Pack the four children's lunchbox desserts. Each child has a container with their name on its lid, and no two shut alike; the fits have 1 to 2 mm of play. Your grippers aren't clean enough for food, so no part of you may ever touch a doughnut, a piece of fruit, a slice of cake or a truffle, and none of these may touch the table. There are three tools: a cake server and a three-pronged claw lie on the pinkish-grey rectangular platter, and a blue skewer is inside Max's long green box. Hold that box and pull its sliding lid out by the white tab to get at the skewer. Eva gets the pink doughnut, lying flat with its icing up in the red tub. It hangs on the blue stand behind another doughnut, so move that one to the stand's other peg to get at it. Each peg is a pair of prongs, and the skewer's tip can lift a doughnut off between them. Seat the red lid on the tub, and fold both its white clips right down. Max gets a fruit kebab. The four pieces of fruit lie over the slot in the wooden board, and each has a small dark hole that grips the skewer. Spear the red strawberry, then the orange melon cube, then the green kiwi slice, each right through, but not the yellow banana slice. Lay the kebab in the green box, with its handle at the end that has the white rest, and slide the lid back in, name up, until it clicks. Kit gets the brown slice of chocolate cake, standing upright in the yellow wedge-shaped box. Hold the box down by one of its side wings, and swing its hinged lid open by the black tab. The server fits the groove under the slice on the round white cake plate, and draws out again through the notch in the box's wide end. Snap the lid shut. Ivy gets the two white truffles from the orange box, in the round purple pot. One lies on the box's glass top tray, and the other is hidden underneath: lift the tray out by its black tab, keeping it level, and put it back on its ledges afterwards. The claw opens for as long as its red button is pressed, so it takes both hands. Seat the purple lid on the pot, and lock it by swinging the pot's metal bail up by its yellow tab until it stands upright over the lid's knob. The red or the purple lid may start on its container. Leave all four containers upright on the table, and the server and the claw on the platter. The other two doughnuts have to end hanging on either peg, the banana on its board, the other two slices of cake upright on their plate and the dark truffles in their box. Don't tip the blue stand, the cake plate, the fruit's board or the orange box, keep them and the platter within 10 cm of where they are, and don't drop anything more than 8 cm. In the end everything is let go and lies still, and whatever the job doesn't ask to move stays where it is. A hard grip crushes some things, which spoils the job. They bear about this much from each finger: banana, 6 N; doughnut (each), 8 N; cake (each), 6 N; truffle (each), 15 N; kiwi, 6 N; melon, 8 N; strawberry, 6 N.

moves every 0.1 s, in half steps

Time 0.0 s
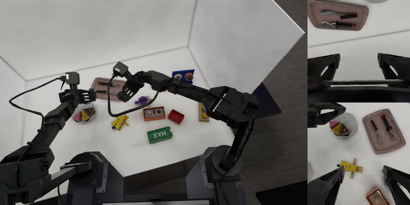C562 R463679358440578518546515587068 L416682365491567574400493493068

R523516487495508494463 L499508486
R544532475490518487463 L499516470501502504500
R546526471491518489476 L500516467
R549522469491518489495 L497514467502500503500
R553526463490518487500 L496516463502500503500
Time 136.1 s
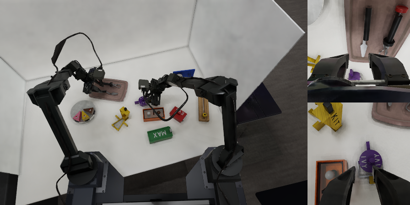C562 R488720371443582497496502600027 L424716387543590497512498599034

R478498517499490508500 L493524523501506507500
R482496516499492508500 L496518524502504506500
R484494515501494507500 L496514521
R486492514499494506500 L496510521502502503500
R484492512499494506500 L496510521502504503500
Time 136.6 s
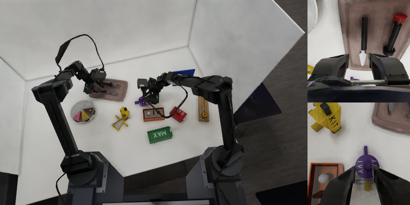C562 R486721373441580493491502600027 L423721389540592493516500599034

R486492511499494506500 L495508522
R487492513501492507500 L496508521504502505500
R490492510499496506500 L498504517
R492488509 L501498517
R492490506 L501494517
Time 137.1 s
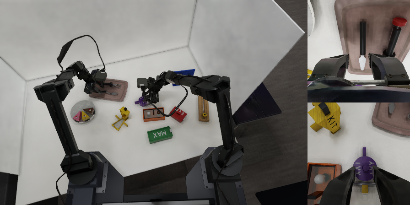C562 R485722374440579491487502599027 L422723389538592492518501598034

R491488505 L501496514
R491490505 L501496514
R494490505 L501494514
R496494501 L500494513
R498496501 L503496508
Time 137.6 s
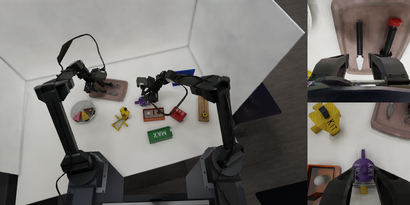C562 R484721375439578490487502599027 L422722391537593494517500598034

L504498505
hold
hold
hold
hold
R500508500 L499512498499500498488
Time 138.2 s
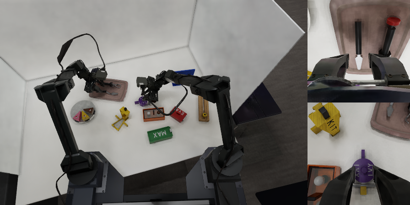C562 R484721375439578490487502599027 L422723391538593494517500599031

R500518500 L499522498499500498488
R500522500 L499526498499500498494
R500520500 L497520500
R500518500 L500516500
R501516502 L497514502
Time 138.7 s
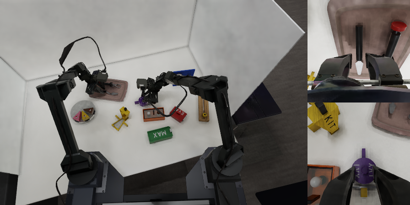C562 R484724374439578490487502599027 L423727391538592493516501599022

R500518500 L497514502
R501518502 L498516501
R501514502 L497514500
R500508500 L497506500
R500504500
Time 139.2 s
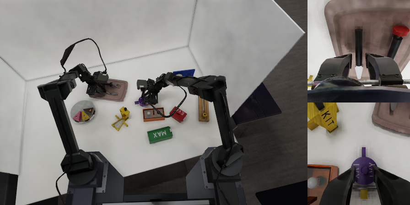C562 R484726375438578490487502599027 L423730391538592493516501599022

hold
hold
R502504499
hold
hold
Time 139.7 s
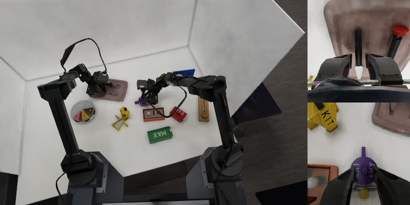C562 R484727375438578490487502599027 L423730391538592493517500599022

hold
R499500498500500500479 L500500500500500500478
R499502498502500499479 L499500498500500500478
R502502499500500500490 L499500498500500500491
R499502498500500500495 L500498500500500500491
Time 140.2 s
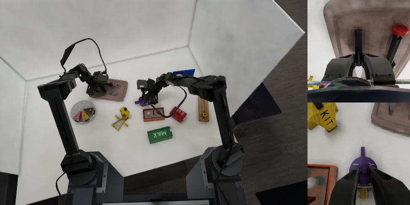C562 R484727375438578491487502599012 L423730391538592493517500599010

R499500498500500500495 L500498500500500500491
R499500498500500500495
hold
R503502498
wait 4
R499488498 L499484498
R497472502 L498466501
R494444518 L498442488504490492491
R487414538 L499424476509480485491
R474428564 L495432471512472483491
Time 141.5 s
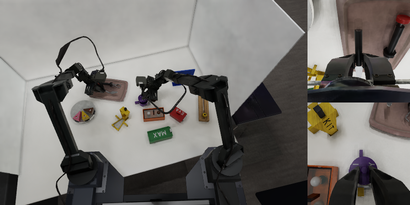C562 R483720377439579489487504599012 L424722388544590497511498599010

R468456582505500503490 L494448469514472482491
R469482580 L496464470512476483491
R479522563 L496466472513472484491
R483548549 L499468473513470484491
R487552536 L498472478510474487491
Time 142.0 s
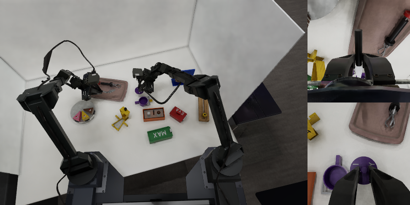C562 R478723390439579489487503599012 L423714381553583515491489599010

R489546524 L499474476511470488491
R492542519 L499474473514464486491
R494534515 L499476476516458488491
R496522514 L498482478516456488491
R496504514 L501488479513456490491
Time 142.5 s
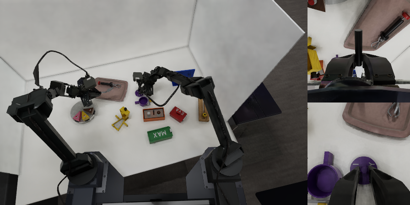C562 R477733391439579489487503599012 L424709375553575538463480591010

R497498512 L501492479511454491491
R496498508 L501494482510454497491
R499498508 L501496482508454501491
R499498508 L502498480505454503491
R498498507 L508502478504454505491
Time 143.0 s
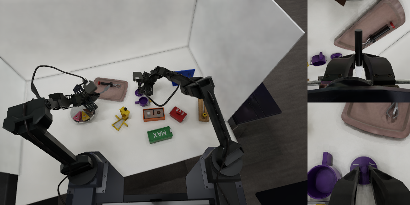C562 R477733392439578490487503599012 L424707371536571561435472571010

R498498507 L511506478499456508491
R499496506 L511508476496456511491
L511510476487458510491
L510510474483456508491
R502498503 L510510477480458503491
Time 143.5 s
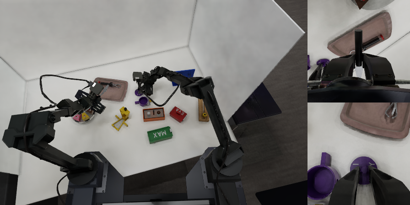C562 R477733392439578490487502599012 L426707367509576565418468547010

L513516477475460497491
L510518484478468495491
L506512498483476495491
L508508507487482493491
L509508508487484490491
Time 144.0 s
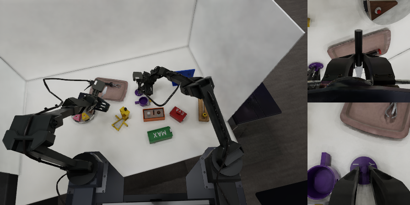C562 R477733392439578490487502599012 L428708364498583555408476532010

L512516516481480482491
L514524524476472476491
L516526530477472475491
L513522533485480481491
L510518528490488487491
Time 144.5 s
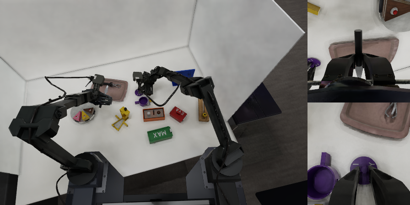C562 R477733392439578490487502599012 L431711369503590544402493521010

L504516525491492492491
L502514522493494495491
L499514521493494495491
L498514520493494495491
L499512521495494494491
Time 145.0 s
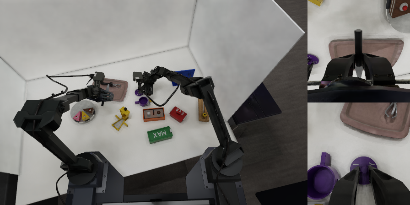C562 R477733392439578490487502599012 L432713372505592540401499516010

L498510517
L497508510
L496506508
L495506507
L495508507
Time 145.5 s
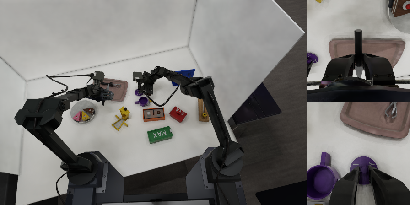C562 R477733392439578490487502599012 L432713373506592539401501515010

L495506507
L497504505
L498500504
hold
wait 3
R500500500500500500514 L502482493497484500491
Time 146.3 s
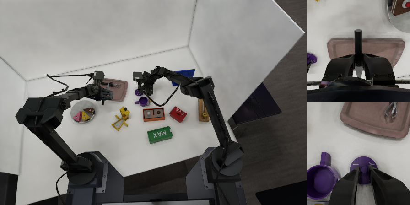C562 R477733392439578490487502599013 L432714374506592538401501513010

R498500501500500500513 L504460486495468497491
R498500501500500500510 L512458483493462495491
R496500498 L519464482495464497491
R490470497 L519478482495464497491
R486440498501502502500 L516482482495464497491
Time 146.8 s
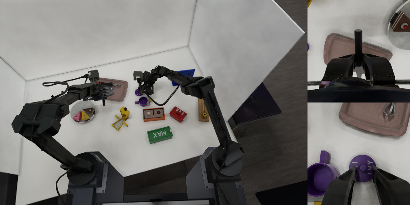C562 R478731393439579491488502599024 L433708370498594533402505479010

R486446498 L514488489496478498491
R460452498500506500500 L513490490496480498491
R437464491499510498500 L514492489496476498491
R428464493500510500500 L514492489498476497491
R417464489502510499500 L514492489498476497491
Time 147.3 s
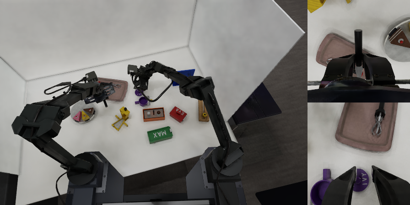C562 R470721395438579496497502600024 L434707367494596528409506458010

R416464497502512499500 L514492489498472497491
R423474497502510499500 L514494489496476498491
R424482494500510500500 L514492489496476498491
R422480495499512498500 L514492486495472497491
R427484494500510497500 L513496484495474497491
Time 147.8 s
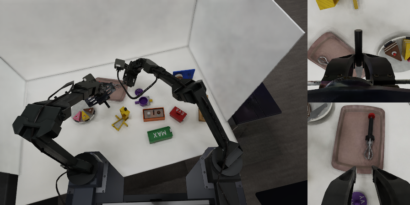C562 R454713397439579504509502600024 L435707365490597522422506437010

R450494489 L514496486495470497491
R474506487 L515496483493464495491
R488508492 L516498482493462495491
R492512493 L515500478492460496491
R494512492 L517502476491460495491
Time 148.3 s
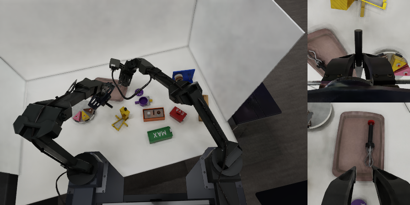C562 R450712397440580505510501599024 L437706362489598514446506416010

R494508492 L517506476491458495491
R494504492 L518510478491458495491
R495502494 L517514476491460495491
R498502497 L512510483493476498491
L512512486494484499491
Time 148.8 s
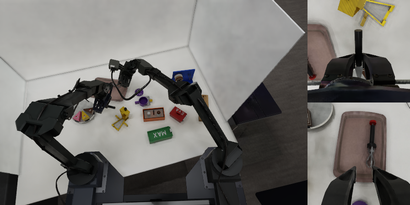C562 R450712396440580505510501600024 L438708358490599505473503404010

L511514488496488498491
L511518488496488498491
L511518488496488498491
L509518485494486499491
L509518485494488499491
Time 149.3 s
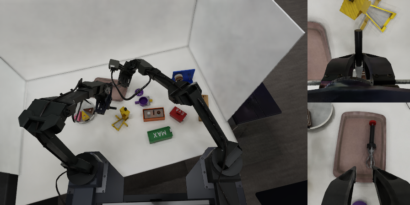C562 R450712396440579505510501600024 L439711358491600502484501401010

L507514487494494499491
L507508489
L505506491
L505504491
L505504493
L504504492
L505502493
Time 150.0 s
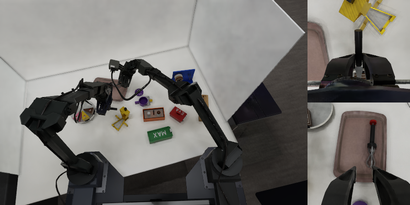C562 R450713396440580505510501600024 L439712357491600501486500401010

L502502493
L501502494
L499502496
L499502496
hold
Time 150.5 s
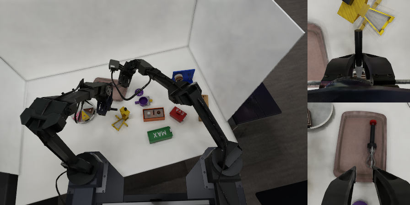C562 R450713396440580505510501600024 L440713356491600500486499401010

hold
hold
hold
R498496501
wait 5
L496514501
L493526501501500502491
L489526499
L491522502
L488520502
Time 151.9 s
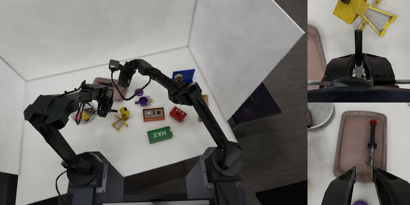C562 R450713396440580505510501600024 L439717356491600501484499401010

L488518502501500502491
L487516500
L486516501
L486516501
L486514501
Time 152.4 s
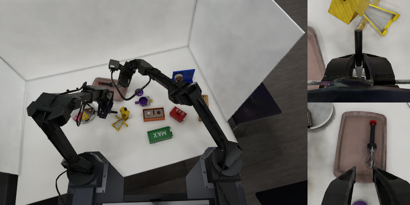C562 R450712396440580505510501600024 L438721356490599501483499401010

L488510502
L490504503
L490502500
L490500500
L492500499
L491500502
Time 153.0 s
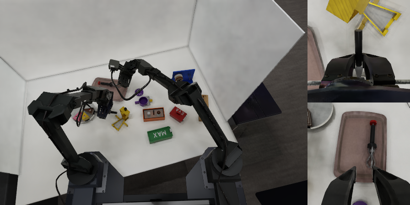C562 R450712396440580505510501600024 L437721356490599501484499401010

L494500502
hold
hold
hold
L496502501502498499491
L496506501
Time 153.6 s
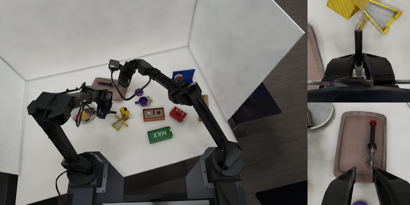C562 R450712396440580505510501600024 L436722356490599501485500401010

L493510501
L494512499
L498508501
L499504498
L494502499
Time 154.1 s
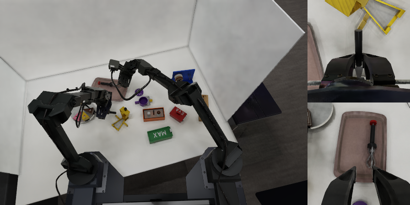C562 R450712396440580505510501600024 L436723357490600502486500401010

L490500500
L487502500
L486502501
L490500500
L496500501
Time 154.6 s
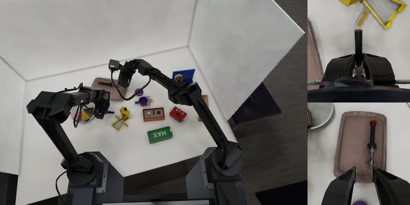C562 R450712396440580505510501600024 L433723357490600502486500401010

hold
hold
hold
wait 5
L490500503503500500491
L481500505
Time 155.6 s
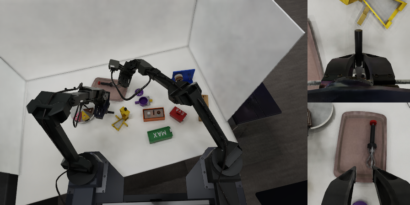C562 R450712396440580505510501600024 L432723357490599502485501401010

L475500504504500502491
L476502499
L482502499
L482500499
L483502498500500503491
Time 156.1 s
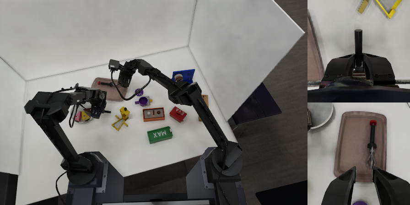C562 R450712396440580505510501600024 L428723358489599504485502401010

L483500501
L487502500
L492500499
hold
hold
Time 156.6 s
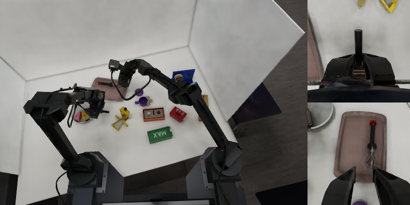C562 R450712396440580505510501600024 L426724358488599504485502401010

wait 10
R524492486497514500500 L503490500501500502491
R549482471496528498500 L503482500502498503491
R543470474499526498500 L503484500
R542458466501526502500 L506482498501504504491
R547466453500528500500 L512476496501508507491
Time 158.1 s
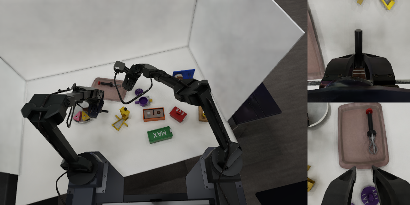C562 R458711390443581513528504596024 L425720358486599505485503401010

R544468455501526502500 L513476494501508507491
R538474442502524503500 L515484493500512503491
R539482433502524503500 L510494490498516501491
R536484430504524505500 L508498488500520500491
R527488425505520506500 L510498490500520500491
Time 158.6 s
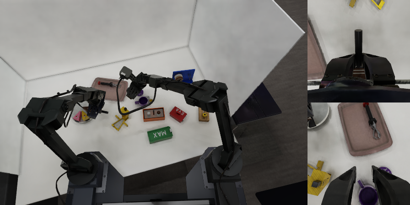C562 R466707377444579526546503589024 L426717356484599506476502403010

R527492422507518505500 L508500491500522500491
R525498419507518505500 L508502491500522500491
R524500417508514507500 L510502490501520502491
R521500414509510508500 L508502488500520500491
R522502416509510508500 L510502490500522500491
